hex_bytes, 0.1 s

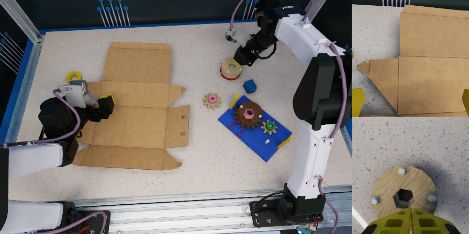R 217 623 521, -30 92 24, 58 -2 81, 0. L -276 614 365, 18 37 91, 98 -14 -14, 93. Camera 696, -1 91 42, 100 1 0

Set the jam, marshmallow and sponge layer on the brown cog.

7FC7FB80480B7F580CFFF800800800800800800000
